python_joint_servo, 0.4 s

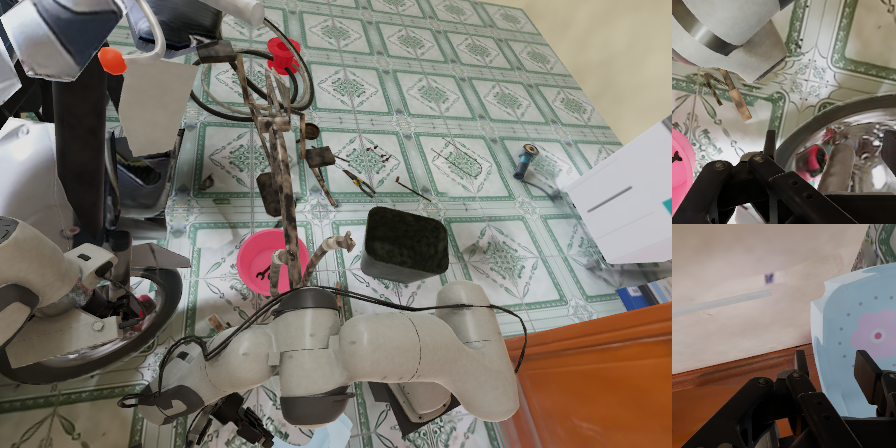R joints 73 72 -2 -81 40 75 115, -38 32 234, -83 -54 -15, 23 -8 -97, 40. L joints -68 -36 49 -157 25 120 -41, 300 271 483, -16 0 -99, 4 100 -1, 76. Camera 65 -4 1218, 40 -33 -86, -36 -91 19
right.servo_j([1.270, 1.250, -0.039, -1.412, 0.706, 1.317, 2.014])
right.gripper.move(0.040)
left.servo_j([-1.185, -0.630, 0.859, -2.740, 0.443, 2.102, -0.712])
left.gripper.move(0.076)

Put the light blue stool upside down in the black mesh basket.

right.servo_j([1.277, 1.273, -0.041, -1.393, 0.711, 1.317, 2.019])
